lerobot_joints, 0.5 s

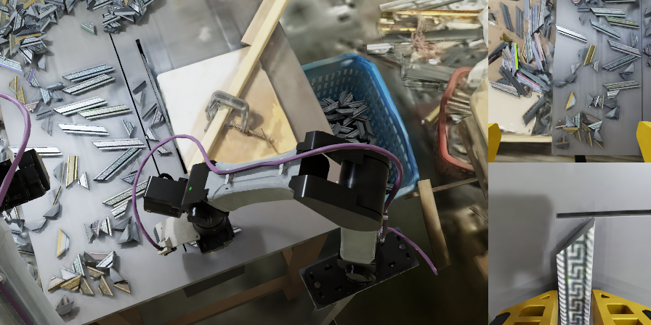R joints 54 99 55 -45 0 -33, 166 -3 15, 0 1 -100, 100 -6 0, 19. L joints 12 76 98 -83 7 11, 272 267 318, 49 -2 -87, -3 -100 1, 93. Camera -148 68 1123, 35 -16 -92, -40 -91 0
{"right_j1.pos": 54.1, "right_j2.pos": 99.4, "right_j3.pos": 55.0, "right_j4.pos": -45.1, "right_j5.pos": -0.1, "right_j6.pos": -32.8, "right_grip.pos": 21, "left_j1.pos": 11.8, "left_j2.pos": 75.9, "left_j3.pos": 98.0, "left_j4.pos": -83.3, "left_j5.pos": 6.8, "left_j6.pos": 11.1, "left_grip.pos": 100}

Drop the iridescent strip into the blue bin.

{"right_j1.pos": 40.2, "right_j2.pos": 84.6, "right_j3.pos": 60.8, "right_j4.pos": -63.1, "right_j5.pos": 1.0, "right_j6.pos": -35.5, "right_grip.pos": 0, "left_j1.pos": 11.8, "left_j2.pos": 75.9, "left_j3.pos": 98.0, "left_j4.pos": -83.3, "left_j5.pos": 6.8, "left_j6.pos": 11.1, "left_grip.pos": 100}
